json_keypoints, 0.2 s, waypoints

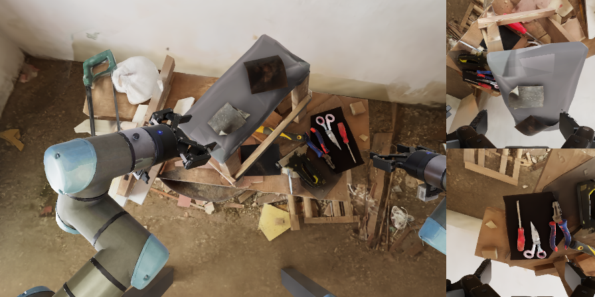R 545 -458 202, 50 18 -85, -26 96 5, 88. L 542 74 383, 44 -57 -69, 77 64 -4, 87. Camera 337 20 977, 27 1 -96, 1 -100 0
{"right": {"points": [485.4, -479.3, 303.7, 559.2, -509.5, 199.2, 531.2, -405.7, 204.8]}, "left": {"points": [489.7, 143.1, 466.5, 583.0, 108.3, 380.9, 500.8, 40.3, 385.5]}}

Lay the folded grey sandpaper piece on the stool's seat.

{"right": {"points": [485.5, -479.2, 303.9, 559.3, -509.4, 199.4, 531.3, -405.9, 204.9]}, "left": {"points": [427.7, 201.9, 490.9, 521.2, 167.2, 405.3, 438.7, 98.9, 410.0]}}
